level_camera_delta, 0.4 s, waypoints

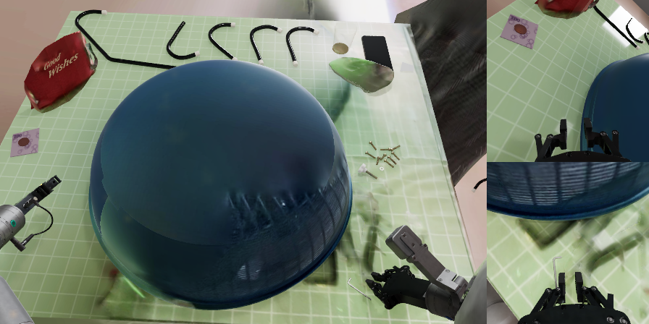R 265 811 279, -47 75 46, 69 -1 73, 13. L -429 766 472, 5 55 83, 81 -51 29, 23. Camera 858, 0 82 57, 100 0 0

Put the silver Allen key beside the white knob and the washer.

R484512486497492498499 L500500500500500500499
